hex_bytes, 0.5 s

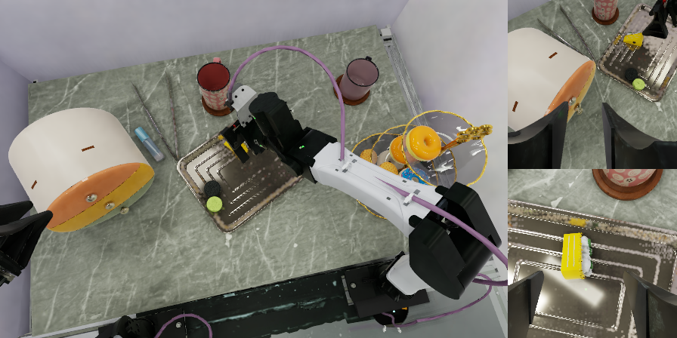R -23 656 268, -58 64 51, 67 2 74, 81. L -306 386 42, 32 42 85, 93 0 -36, 34. Camera 761, 0 97 26, 100 0 0

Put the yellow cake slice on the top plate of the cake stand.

77D7CF88585580F7A10FB80080080080080080099F
